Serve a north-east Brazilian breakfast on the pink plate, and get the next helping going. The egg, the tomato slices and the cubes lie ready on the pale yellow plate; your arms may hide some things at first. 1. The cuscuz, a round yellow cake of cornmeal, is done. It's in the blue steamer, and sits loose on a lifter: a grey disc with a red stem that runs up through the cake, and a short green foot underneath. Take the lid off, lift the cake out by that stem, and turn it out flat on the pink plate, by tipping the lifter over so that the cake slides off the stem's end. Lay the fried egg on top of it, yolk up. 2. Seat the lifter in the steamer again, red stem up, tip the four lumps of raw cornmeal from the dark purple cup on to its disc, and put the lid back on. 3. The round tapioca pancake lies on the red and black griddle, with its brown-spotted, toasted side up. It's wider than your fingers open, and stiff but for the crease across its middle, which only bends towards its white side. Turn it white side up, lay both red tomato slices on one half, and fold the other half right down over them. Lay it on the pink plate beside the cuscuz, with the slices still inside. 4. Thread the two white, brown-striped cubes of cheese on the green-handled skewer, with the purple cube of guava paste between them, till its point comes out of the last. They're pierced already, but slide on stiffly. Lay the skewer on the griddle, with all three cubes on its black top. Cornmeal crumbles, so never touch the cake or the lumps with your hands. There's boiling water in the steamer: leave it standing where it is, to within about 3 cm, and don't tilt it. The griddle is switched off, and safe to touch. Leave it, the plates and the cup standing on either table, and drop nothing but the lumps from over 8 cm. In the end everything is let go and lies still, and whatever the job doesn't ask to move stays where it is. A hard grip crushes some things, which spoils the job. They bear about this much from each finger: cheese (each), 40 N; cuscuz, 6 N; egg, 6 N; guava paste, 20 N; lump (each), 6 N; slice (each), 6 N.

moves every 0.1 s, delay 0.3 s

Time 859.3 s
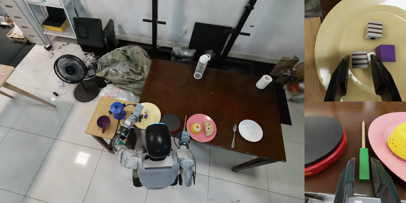C560 R553784355519530593598501480025e541749270 L473782388535572560587498450032e443737321

R501501500500500499487
R501501500500499499487
L501500500500501500468
L501500500500501500468
L500500500500500500479
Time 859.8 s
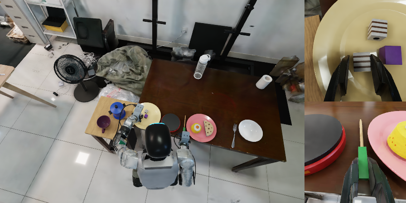C560 R553784354519530593598501480014e541749271 L473784389535572560587499451032e444737322

L500500500500500500479
L500499501500500500479
hold
hold
hold
hold
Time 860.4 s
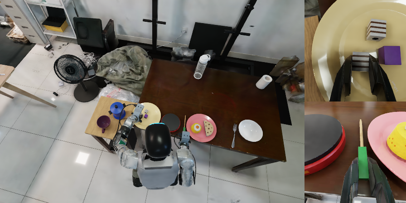C560 R554784355518530594598500481014e541749270 L473784389535572560587499450023e444737322

R497486499
R493472497
R489458499502495497490
R488454502504490494490
R490457504506480488490
R491461504507474485490
